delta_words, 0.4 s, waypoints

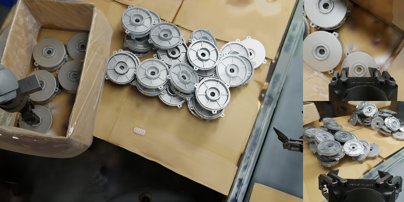R 412 972 222, -40 57 72, 88 0 48, 102. L -388 1074 261, 0 100 -1, 41 -1 -91, 53. Camera 1140, 0 96 28, 100 0 0

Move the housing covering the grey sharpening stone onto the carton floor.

L right 98 up 18 away 129 tipaway 1 cw 10 open 1
